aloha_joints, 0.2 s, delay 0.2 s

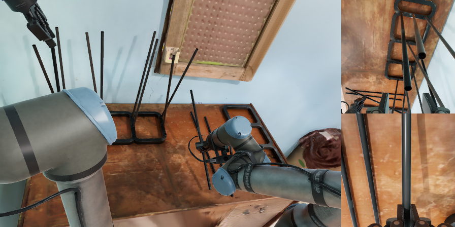R joints -58 -88 -140 -24 78 208, 461 -238 103, 36 1 -93, -3 100 0, 11. L joints -64 -110 -45 -124 64 289, 616 333 490, 7 -42 -90, 99 16 0, 46. Camera -110 198 920, 67 -28 -69, -20 -96 20
[-1.116, -1.920, -0.787, -2.160, 1.124, 5.037, 0.52, -1.007, -1.527, -2.437, -0.412, 1.362, 3.637, 0.12]

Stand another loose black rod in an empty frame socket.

[-1.125, -1.948, -0.684, -2.233, 1.122, 5.027, 0.52, -0.971, -1.491, -2.483, -0.295, 1.283, 3.650, 0.00]
